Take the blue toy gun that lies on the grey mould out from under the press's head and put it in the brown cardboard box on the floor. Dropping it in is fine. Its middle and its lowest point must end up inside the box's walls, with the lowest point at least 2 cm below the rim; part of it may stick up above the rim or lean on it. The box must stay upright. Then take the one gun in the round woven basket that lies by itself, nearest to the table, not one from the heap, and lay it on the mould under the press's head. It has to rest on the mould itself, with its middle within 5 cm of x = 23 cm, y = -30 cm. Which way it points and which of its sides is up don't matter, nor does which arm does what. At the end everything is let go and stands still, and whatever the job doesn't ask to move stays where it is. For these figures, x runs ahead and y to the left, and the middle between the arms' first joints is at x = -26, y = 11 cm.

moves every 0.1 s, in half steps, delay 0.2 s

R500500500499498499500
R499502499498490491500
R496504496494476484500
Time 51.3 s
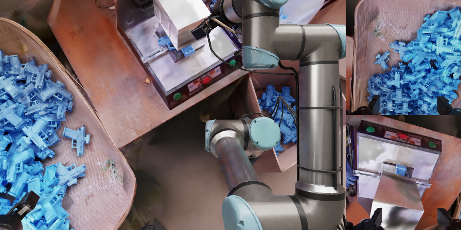C577 R525684364466589530430497429088 L398684230466589529430497429088

R492506494491460473500
R488508492485442462500
R483510491481424452500
R479510492479406444500
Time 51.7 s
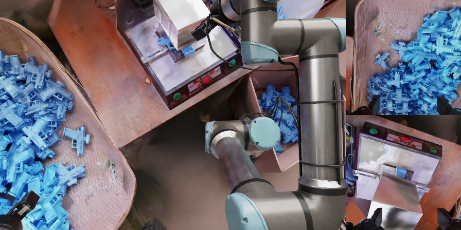C577 R524684363469592526436500423088 L398684230466589529430497429088

R474510492475390436500
R468510494471376432500
R459508497467362428500
R450504499463352426500
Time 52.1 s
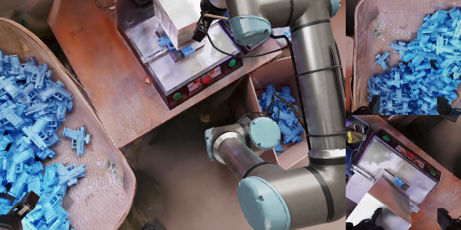C577 R522686362484598509468503405088 L398684230466589529430497429088

R439502504459346424500
R429498508454342425500
R416496511451344425500
R405496511450348427500
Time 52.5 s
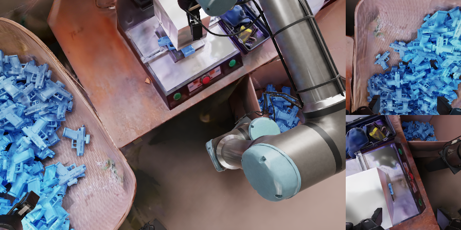C577 R517687362515599493526489404088 L398684230466589529430497429088

R395496512450354429500
R390496510451366434500
R391498507455380438500
R398500503460396447500
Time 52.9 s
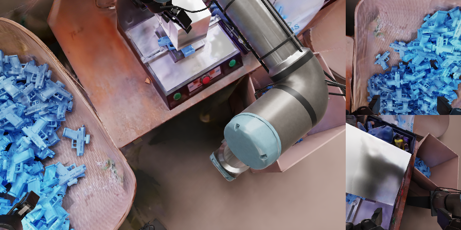C577 R506686363549587495569458442088 L398684230466589529430497429088

R411500500468416456500
R432502499476440468500
R453500499486462478500
R473500500491478487500
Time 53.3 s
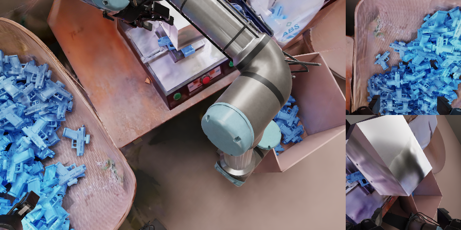C577 R494686364567574508574434485088 L398684230466589529430497429088

R486500499496488493500
R493500501497494497500
hold
hold
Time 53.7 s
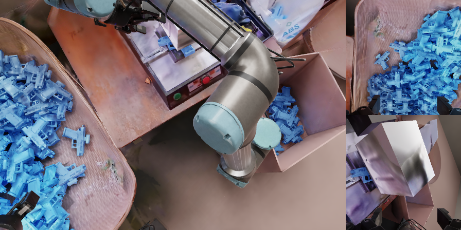C577 R490686364571569513570429497088 L398684230466589529430497429088

hold
R499504501499498499500
R498512504492492494500
R497526511482484486500
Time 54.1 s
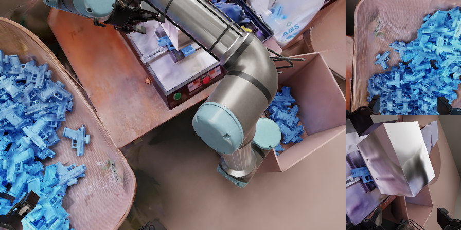C577 R490686364571569513570428498088 L398684230466589529430497429088

R495544521471474477500
R493562531461464468500
R491580538447454459500
R491594543436446453500
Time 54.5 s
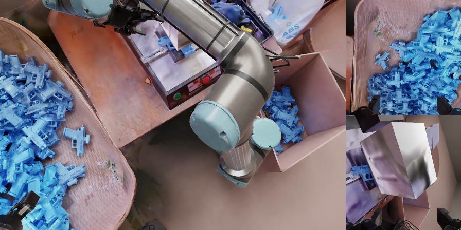C577 R489689365574566513566425507088 L398684230466589529430497429088

R489608548425442447500
R489618550415438442500
R489626550407438439500
R489632550401438436500
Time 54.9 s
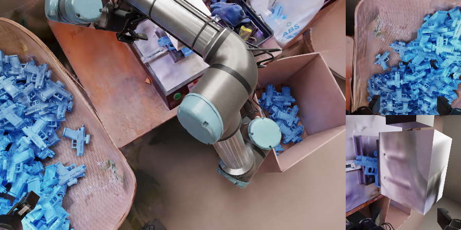C577 R488699370582555515546420539088 L398684230466589529430497429088

R490634549398442435500
R491634546398444435500
R492630542400450437500
R494624538405456440500
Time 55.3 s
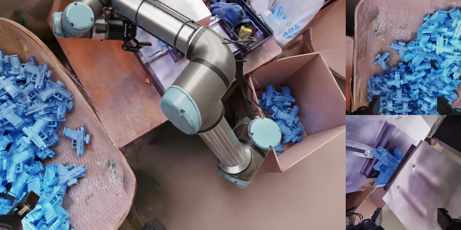C577 R486715376590539519512436576088 L398684230466589529430497429088

R495612534412462445500
R497598527425468452500
R498582521438476461500
R499560514455482471500
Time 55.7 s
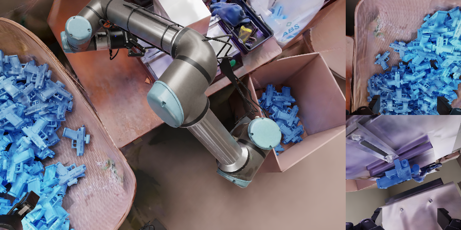C577 R485729381594524525483472594088 L398684230466589529430497429088

R501540510471490480500
R501524504484494488500
R501512501492498494500
R501506501
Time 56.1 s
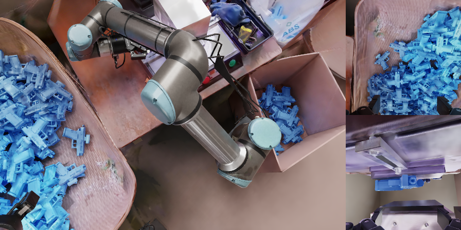C577 R485737383594517528472495596088 L398684230466589529430497429088

hold
hold
hold
hold
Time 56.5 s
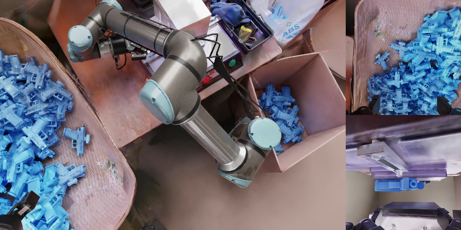C577 R485739384595516529471498596088 L398684230466589529430497429088

R503504500500498500494
R503508500500498500494
R504518502501496499481
R506526503501496499481
R508530503501496499475
R511534506501496499477
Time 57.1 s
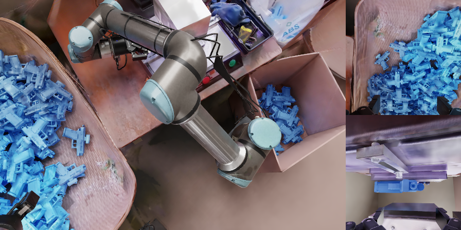C577 R485740384594516529471498596083 L398684230466589529430497429088

R515536505501498499481
R519534507501498499486
R521532508501498499490
R522530507500500500494
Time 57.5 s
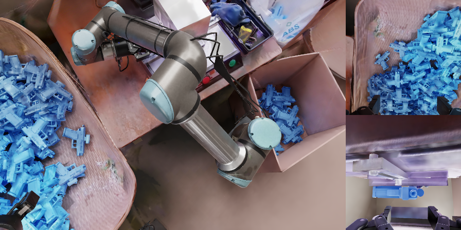C577 R486743384594515531469498595061 L398684230466589529430497429088

R519524507
R515520505
R511512503500500500460
R508508503500500500460
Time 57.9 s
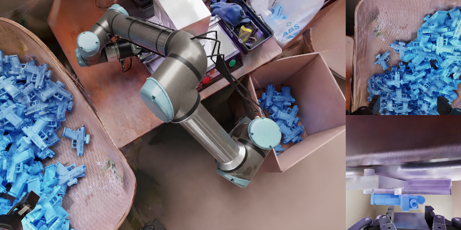C577 R489747385594514531469498595053 L398684230466589529430497429088

R504504502501500501460
R504502502
R503500500501500501460
R501498499500500500470
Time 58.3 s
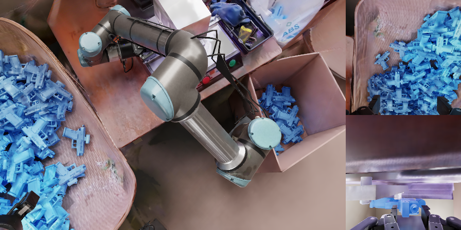C577 R490749386594514531469498595036 L398684230466589529430497429088

R500498500500500500470
R500498500500500500470
R500494497
R499490496499500501490
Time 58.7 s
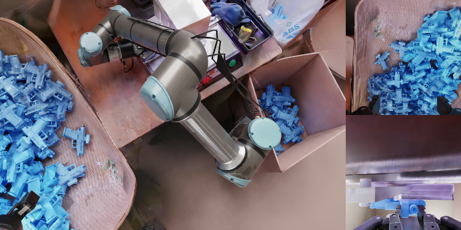C577 R490749386594515531469498595030 L398684230466589529430497429088

R499482490497500503490
R498476486496500504490
R497478479496500504490
R494480473
R493486466
R492492461
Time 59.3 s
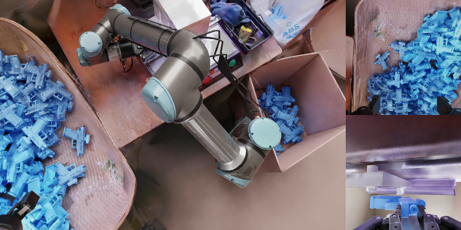C577 R490746384594516530469499595030 L398684230466589529430497429088

R492496459
R492498456
R492500456
R492500456
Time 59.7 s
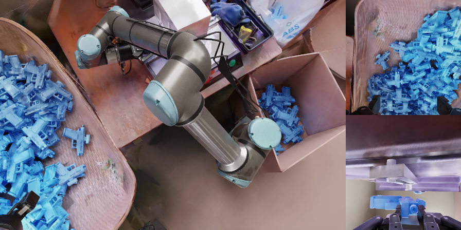C577 R489745380594517530469500595030 L398684230466589529430497429088

R492500456
R492500456
R492500453
R492498453
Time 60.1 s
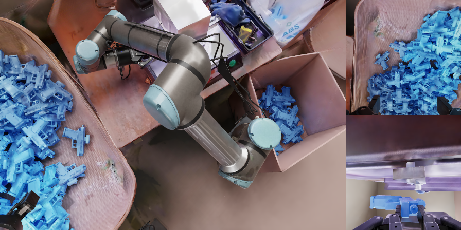C577 R488745375594517530469500595030 L398684230466589529430497429088

R492498453
R494498454
R492500456
R492500456
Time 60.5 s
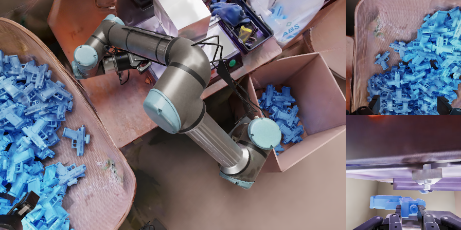C577 R488745370594517530469500595030 L398684230466589529430497429088

R492500456
R494500454
R492500453
R492500453
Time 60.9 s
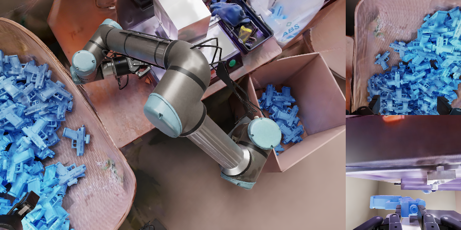C577 R487745365594517530469500595030 L398684230466589529430497429088

R492500453
R492498456
R492498456
R492498456
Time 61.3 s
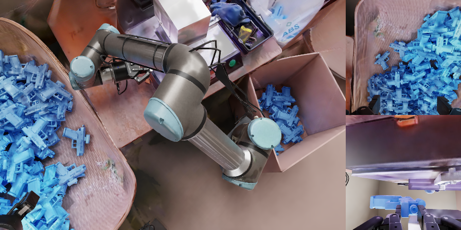C577 R486745359594517530469500595030 L398684230466589529430497429088

R492498456
R492498456
R496492460
R498486464
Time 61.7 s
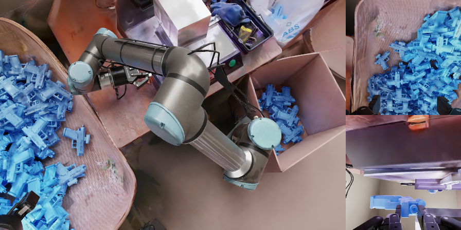C577 R485745354594517530469500595030 L398684230466589529430497429088

R502476469
R504468475
R505464479
R507460481
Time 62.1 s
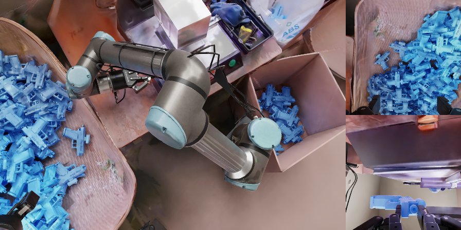C577 R485744350594517530469500595030 L398684230466589529430497429088

R508460482
R508460482
R507464483
R506468486
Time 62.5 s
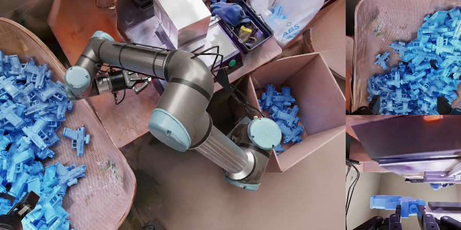C577 R485739347594517530469500595030 L398684230466589529430497429088

R503478489
R502486493
R502492496
R500496497
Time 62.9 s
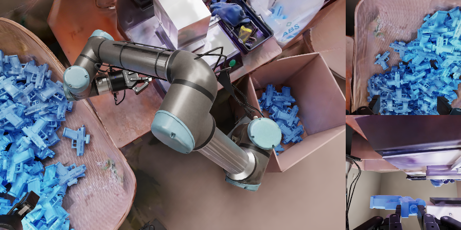C577 R486735346594517530469500595030 L398684230466589529430497429088

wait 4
R508498500497502503490
R537490499491512505490
R577480493485526511490
R623470484476542519490
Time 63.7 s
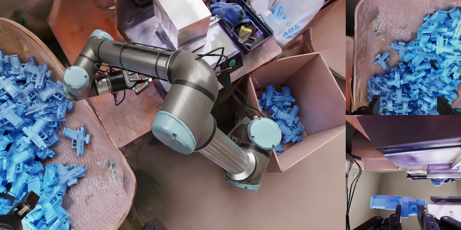C577 R486734345594517530470500595030 L398684230466589529430497429088

R666466466469556528490
R696470442461568541490
R710482416456576553490
R707500389454580568490
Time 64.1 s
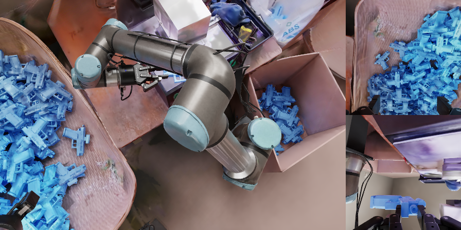C577 R499731344596526514484507599030 L398684230466589529430497429088

R689522367455578578490
R659546351462574589490
R623566346468568593490
R585582353478558595490
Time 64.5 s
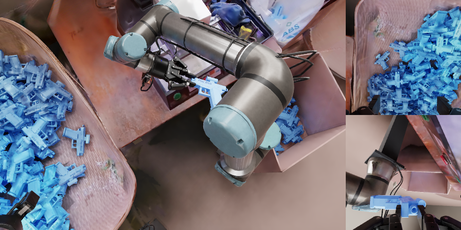C577 R525729332584548476513525596030 L398684230466589529430497429088

R552588367485550591490
R524588389494540583490
R506580414499530571490
R497562440502522552490
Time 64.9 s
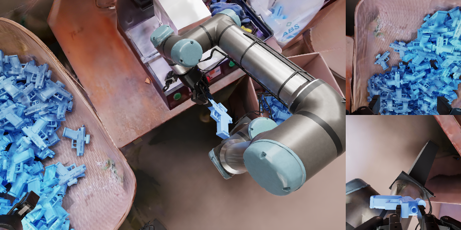C577 R538738314551570451524543587030 L398684230466589529430497429088

R495542464503512533490
R495526480502508520490
R498514491501504510490
R499508496
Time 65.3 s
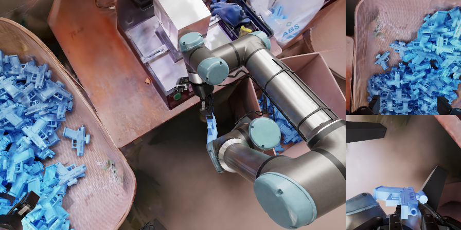C577 R538745305528580447522548585029 L398684230466589529430497429088

R499504499
hold
hold
R501502504
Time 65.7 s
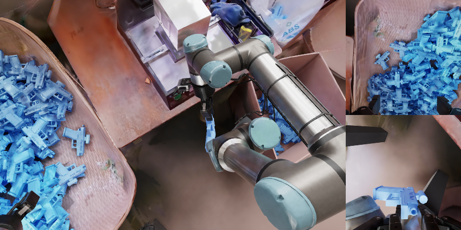C577 R538746304525581447522549585029 L398684230466589529430497429088

R503502519501506501490
R507504537503514500490
R512506562506526500490
R521508586508536500490
R534508612510546502490
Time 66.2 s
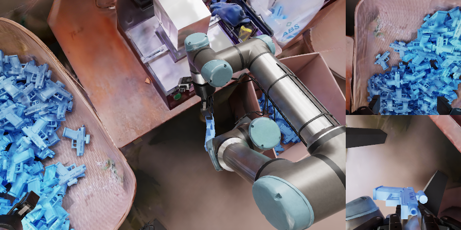C577 R538747306523582447523549584029 L398684230466589529430497429088

R550510633513556502490
R570510649515564502490
R595512662517572501490
R622512668518578500490
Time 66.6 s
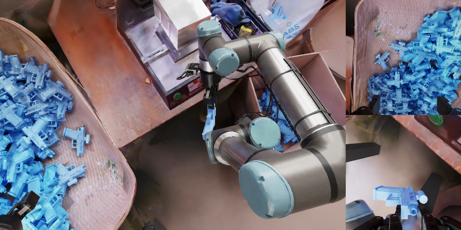C577 R541748318512584447538546580029 L398684230466589529430497429088

R652512665520584498490
R679512656521588497490
R705512641522590494490
R725512620522590491490
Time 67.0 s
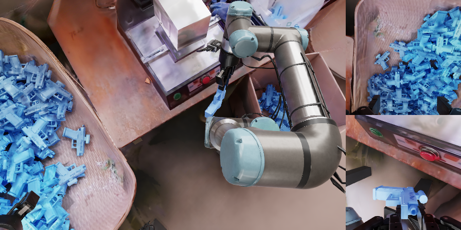C577 R554750338496588452562540568029 L398684230466589529430497429088

R743510596520590490490
R689508563515568492490
R696506541513566491490
R700506521512566489490
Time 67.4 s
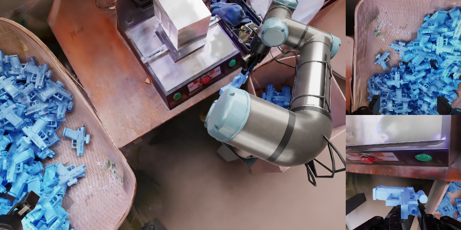C577 R580751354482592464584533544029 L398684230466589529430497429088

R714506504511568488490
R720504487511570488490
R711504471511568488490
R693502460508562488490
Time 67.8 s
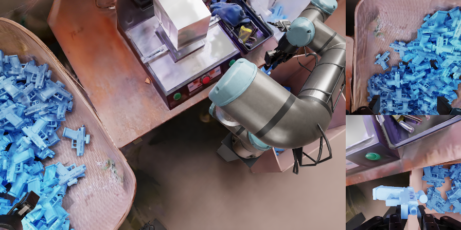C577 R603752357477594475594528520029 L398684230466589529430497429088

R667502455506552489490
R633502456505542490490
R597500464503530494490
R562500476502520496490
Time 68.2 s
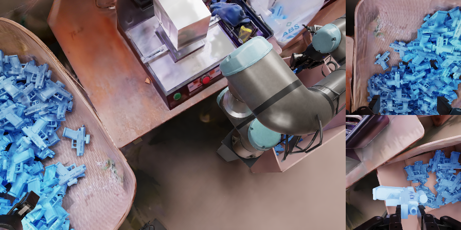C577 R627753353477596485597523496029 L398684230466589529430497429088

R536500486500512497490
R520500493500506497490
R510500496
R506498497
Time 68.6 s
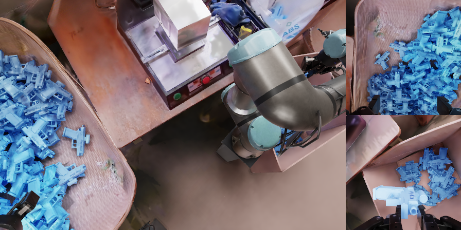C577 R636753350477597488597521487029 L398684230466589529430497429088

R503498500
hold
hold
hold
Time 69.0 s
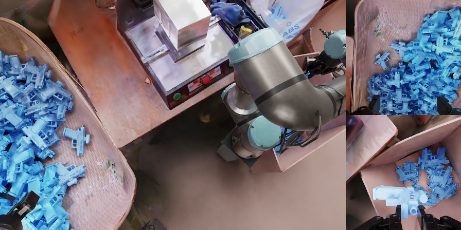C577 R637753350478597489597520486029 L398684230466589529430497429088

R500496500500500500540
R500492500501500501540
R500492500501500501540
R500494500501500501540
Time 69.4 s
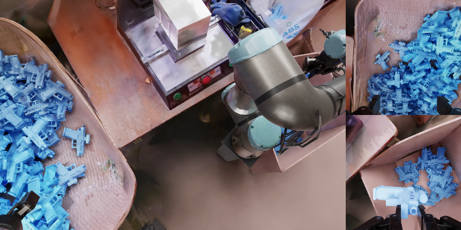C577 R637753350478597488597520485029 L398684230466589529430497429088

R500496500500500500540
R500498500500500500539
R500500500500500500525
R500500500500500500519
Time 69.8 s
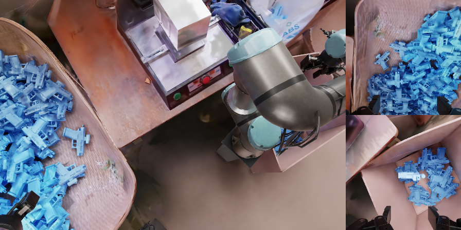C577 R637752350478597489597521485066 L398684230466589529430497429088

R500500500500500500517
R500500500500500500507
hold
hold
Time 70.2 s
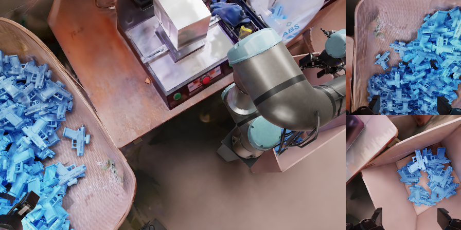C577 R637752350478597489597521485087 L398684230466589529430497429088

hold
hold
L497504506
L492512521500504500500
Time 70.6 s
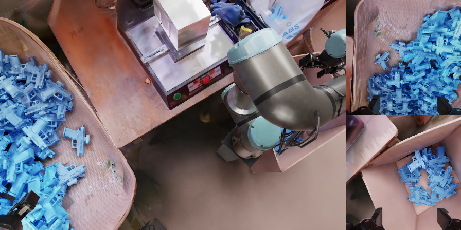C577 R637752350478597489597521485087 L398684230466589529430497429088

L484526544499508499500
L474548575497514500500
L461572603496520498500
L452598629496526498500
L446624649494530497500
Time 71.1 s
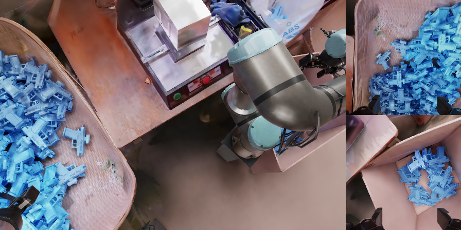C577 R637752350478597489597521485087 L397686235467590530428497431088

L441652661494536497500
L438680667494538497500
L452646629497530497500
L454666625497534497500
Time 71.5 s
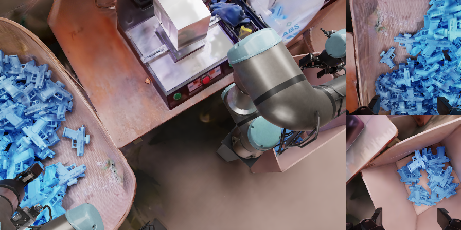C577 R637752350478597489597521485087 L390700252472591532420496440088

L458688621497536497500
L460720623497542497500
L468680593499534499500
L474700585499536499500
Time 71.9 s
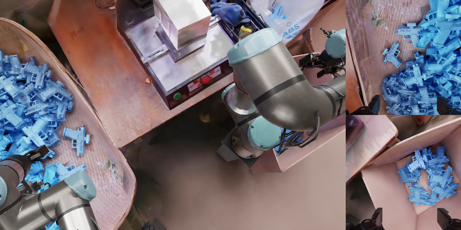C577 R637752350478597489597521485087 L384720269478591534412496452088

L482714573500538500500
L490740566500540500500
L497756554501544499500
L502700536501534499500
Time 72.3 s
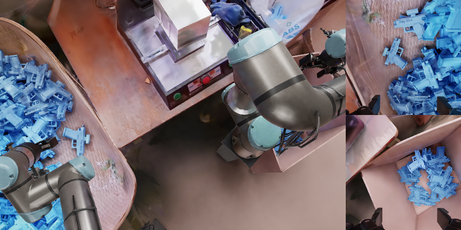C577 R637752350478597489597521485087 L381745280484592537406497467088

L510698520503534500500
L518692508503532500500
L523696498503534500500
L527690489504534502500
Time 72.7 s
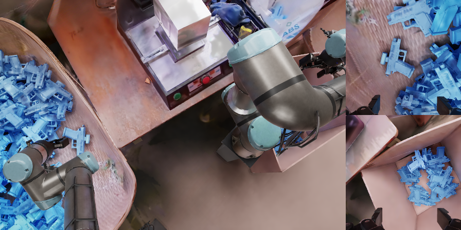C577 R637752350478597489597521485087 L381771286490591539402497482088

L532674482504532502500
L532650476504528502500
L530620476503522500500
L524588481503516500500
